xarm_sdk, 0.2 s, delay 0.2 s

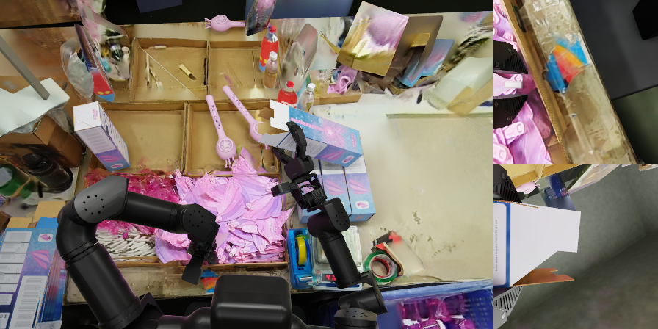R 642 -85 309, 88 43 21, 2 -47 88, 86. L 248 149 77, -3 1 -100, 31 95 0, 27. Camera 35 4 1282, 43 2 -90, 5 -100 1
right.set_servo_cartesian([641.9, -84.5, 309.4, 76.5, -24.9, 121.8])
right.set_gripper_position(681)
left.set_servo_cartesian([247.8, 149.0, 76.5, 179.7, -1.8, 161.8])
left.set_gripper_position(213)

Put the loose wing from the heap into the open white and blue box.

right.set_servo_cartesian([641.8, -84.5, 309.5, 76.5, -24.9, 121.7])
right.set_gripper_position(550)
left.set_servo_cartesian([248.2, 149.1, 77.9, 179.7, -1.7, 161.8])
left.set_gripper_position(0)
